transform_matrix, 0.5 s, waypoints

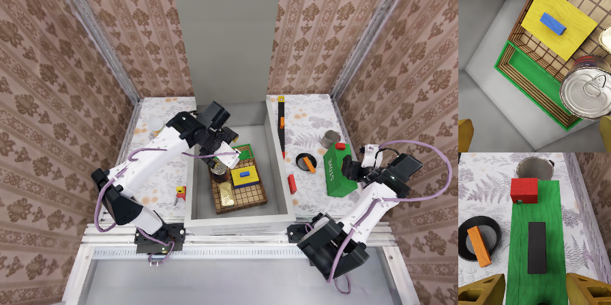R 214 -441 177, 70 -8 -71, -12 -99 -1, 44. L 254 38 226, 20 -35 -91, -69 61 -39, 91. Camera -108 3 845, 50 3 -87, 0 -100 -3
right matrix: 0.702 -0.120 0.702 0.214 -0.090 -0.993 -0.079 -0.441 0.707 -0.008 -0.708 0.177; gripper: 0.044
left matrix: -0.697 -0.688 0.203 0.254 -0.707 0.612 -0.354 0.038 0.119 -0.391 -0.913 0.226; gripper: 0.091

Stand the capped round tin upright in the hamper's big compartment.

right matrix: 0.702 -0.120 0.702 0.214 -0.091 -0.993 -0.079 -0.441 0.707 -0.008 -0.708 0.177
left matrix: -0.439 -0.823 0.361 0.291 -0.825 0.210 -0.525 0.064 0.356 -0.528 -0.771 0.287; gripper: 0.093
